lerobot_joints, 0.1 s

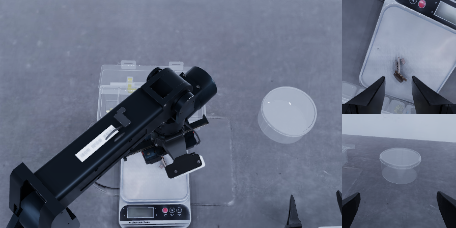R joints 0 1 1 -13 -5 -3, 238 -291 112, 97 8 -22, 9 -99 4, 88. L joints -45 132 132 -89 0 111, 330 -1 103, -1 0 -100, -43 90 0, 29. Camera 8 14 892, 46 -3 -89, 2 -100 4
{"right_j1.pos": -0.4, "right_j2.pos": 0.7, "right_j3.pos": 0.7, "right_j4.pos": -12.6, "right_j5.pos": -4.8, "right_j6.pos": -3.1, "right_grip.pos": 100, "left_j1.pos": -44.5, "left_j2.pos": 131.6, "left_j3.pos": 132.1, "left_j4.pos": -88.6, "left_j5.pos": -0.4, "left_j6.pos": 111.5, "left_grip.pos": 33}

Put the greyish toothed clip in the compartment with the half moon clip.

{"right_j1.pos": -0.4, "right_j2.pos": 0.7, "right_j3.pos": 0.7, "right_j4.pos": -12.6, "right_j5.pos": -4.8, "right_j6.pos": -3.1, "right_grip.pos": 100, "left_j1.pos": -44.5, "left_j2.pos": 131.7, "left_j3.pos": 132.0, "left_j4.pos": -89.2, "left_j5.pos": -0.7, "left_j6.pos": 111.6, "left_grip.pos": 32}
